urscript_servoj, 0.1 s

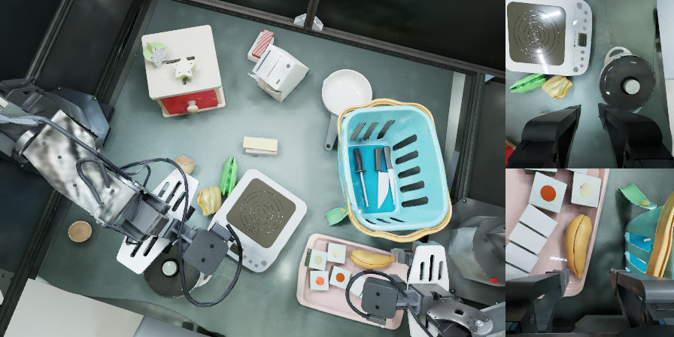R joints 45 -19 52 -23 64 41, -80 -283 86, 29 18 -94, 92 23 33, 42. L joints -19 0 16 -1 65 -6, -123 119 153, -5 -13 -99, -97 25 2, 20. Camera -119 -10 719, 22 6 -97, 27 -96 1
servoj([0.7788, -0.3388, 0.9020, -0.3968, 1.1151, 0.7232]) # right
rq_move(85) # right
servoj([-0.3338, -0.0032, 0.2770, -0.0114, 1.1413, -0.0964]) # left
rq_move(172) # left

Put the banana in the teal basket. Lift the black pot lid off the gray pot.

servoj([0.8018, -0.3187, 0.9298, -0.4221, 1.0816, 0.7027]) # right
rq_move(86) # right
servoj([-0.3353, 0.0051, 0.2536, -0.0036, 1.1428, -0.1057]) # left
rq_move(174) # left
